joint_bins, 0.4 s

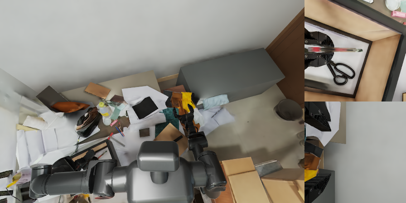R joints 18 -13 2 -108 -9 8 3, 490 -229 246, 96 15 -24, 16 -99 3, 105. L joints 11 90 -64 -91 42 -10 -7, 129 485 66, 20 -24 -95, -77 -64 1, 13. Camera 28 21 1394, 41 -2 -91, -6 -100 -1

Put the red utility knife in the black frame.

128 128 128 128 128 128 128 255 124 108 131 150 116 128 120 0
